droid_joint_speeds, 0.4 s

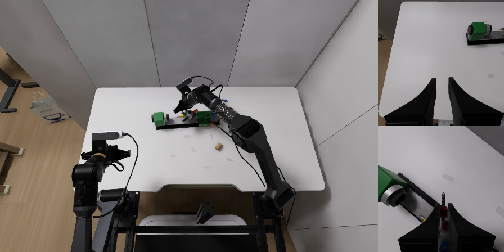R joints 37 137 -118 5 48 -9, 453 62 112, 30 36 -88, 69 -72 -6, 10. L joints 4 31 -35 -1 57 1, 168 317 260, 64 4 -77, 6 -100 0, 17. Camera -126 32 1012, 46 0 -89, 0 -100 0

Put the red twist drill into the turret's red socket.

[0.00, -0.02, 0.05, 0.00, -0.03, -0.01, 1.00, 0.00, 0.00, 0.00, 0.00, 0.00, 0.00, 0.82]
